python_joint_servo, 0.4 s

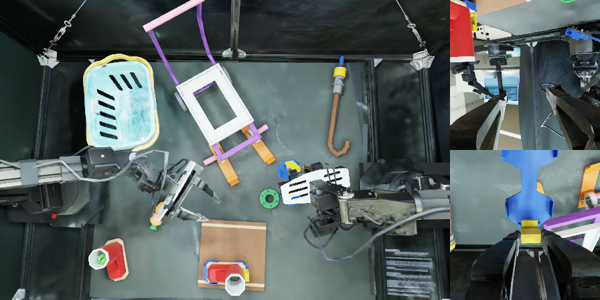R joints 3 -13 33 -23 63 -90, 59 -157 168, 34 17 -93, -25 96 8, 22. L joints 14 -3 47 76 -41 130, -37 53 178, -45 -79 -42, 86 -50 1, 41. Camera 3 7 866, 15 2 -99, 1 -100 -1
right.servo_j([0.056, -0.233, 0.571, -0.398, 1.094, -1.572])
right.gripper.move(0.022)
left.servo_j([0.246, -0.048, 0.812, 1.330, -0.710, 2.264])
left.gripper.move(0.041)

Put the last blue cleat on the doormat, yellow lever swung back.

right.servo_j([0.213, -0.194, 0.456, -0.654, 1.131, -1.581])
right.gripper.move(0.000)
left.servo_j([0.247, -0.042, 0.811, 1.334, -0.711, 2.261])
